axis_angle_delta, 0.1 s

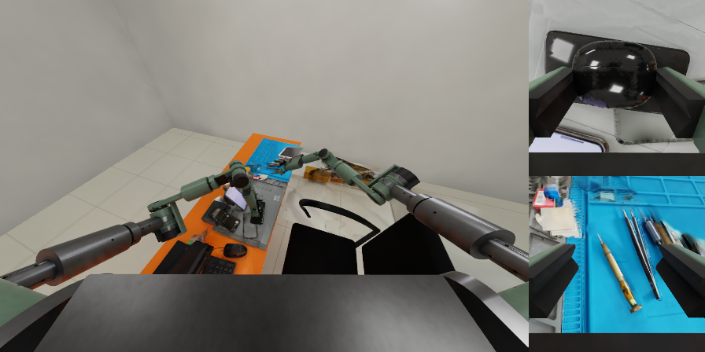R 833 -90 59, 39 64 -67, 90 -43 12, 64. L 529 42 34, 0 -21 -98, -100 -3 0, 60. Base. Camera 104 -1 753, 69 1 -73, 0 -100 -1

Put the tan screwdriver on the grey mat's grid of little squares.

right position: 0.6 -0.1 -1.2; rotation: 0.01 -0.19 -0.98 1.7; gripper: 5.2
left position: 0.0 0.0 -0.6; rotation: -0.27 -0.40 -0.88 0.1; gripper: 5.4
base: 0.0 0.0 0.0
